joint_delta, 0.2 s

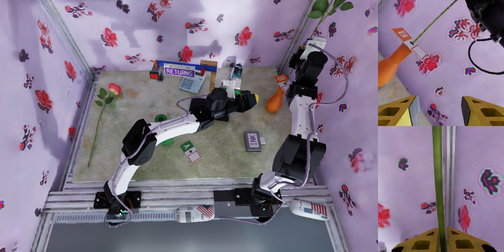R joints -20 86 76 10 -2 -1, 467 -475 397, 95 -32 0, -32 -95 2, 4. L joints -59 126 104 20 9 -48, 329 -276 280, 39 -92 -4, -61 -29 74, 39. Camera -188 -22 942, 51 1 -86, -2 -100 -2

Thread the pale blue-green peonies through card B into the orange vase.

R499499465541499498496 L504373416463494525501
